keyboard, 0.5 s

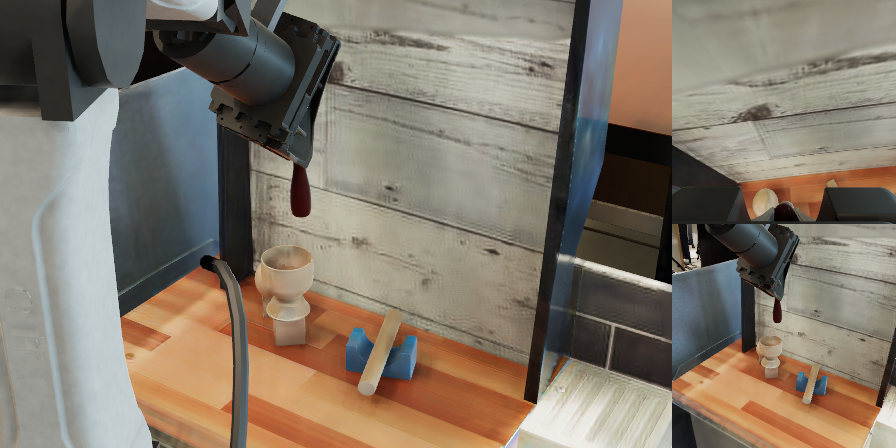R -37 339 760, 44 60 67, 79 10 -60, 14. Camera 531, 0 47 88, 100 0 0

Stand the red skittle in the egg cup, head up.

> f7 s2 x6
